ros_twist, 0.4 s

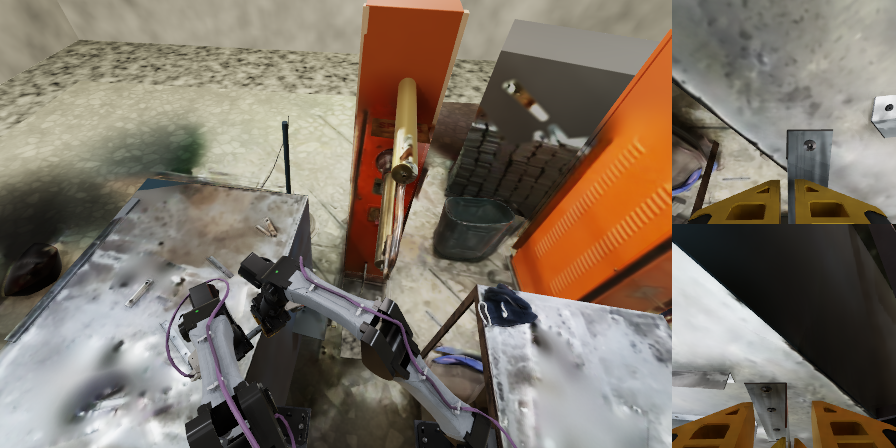R 204 267 73, -16 32 -93, -69 -71 -13, 22. L 147 322 64, 13 0 -99, 70 71 9, 2. Camera -94 67 852, 65 4 -76, 9 -100 2

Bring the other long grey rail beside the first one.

right_twist: {linear: {x: 0.006, y: -0.030, z: 0.085}, angular: {x: 0.01, y: -0.01, z: 0.00}}
right_gripper: {position: 0.023}
left_twist: {linear: {x: -0.005, y: 0.019, z: 0.003}, angular: {x: 0.00, y: 0.04, z: 0.02}}
left_gripper: {position: 0.000}
